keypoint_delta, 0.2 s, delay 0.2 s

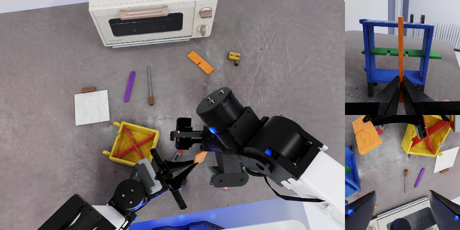R 46 547 164, -39 85 34, -92 -38 -9, 64. L 52 676 112, 88 2 48, 48 -5 -88, 4. Camera 764, 0 94 34, 100 0 0

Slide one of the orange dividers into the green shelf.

R508498508506513452528503539 L533525510500493496506491489
